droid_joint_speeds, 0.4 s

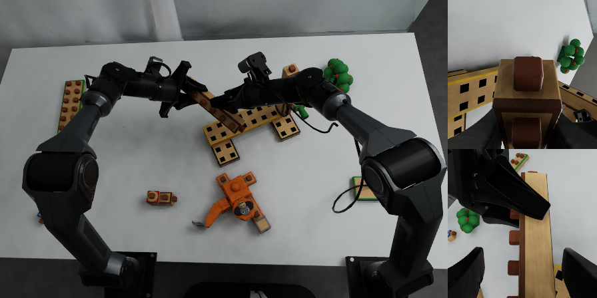R joints 25 119 -86 78 47 -64, 402 60 190, 16 88 -44, 67 -43 -61, 64. L joints -2 113 -82 -57 58 -3, 436 128 161, 25 -74 -62, 41 -50 76, 31. Camera -2 -2 869, 37 8 -93, 2 -100 -8

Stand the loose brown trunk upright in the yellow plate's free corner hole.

[0.00, 0.00, 0.00, 0.00, 0.00, 0.00, 0.35, -0.01, 0.00, -0.01, 0.02, 0.00, -0.02, 1.00]
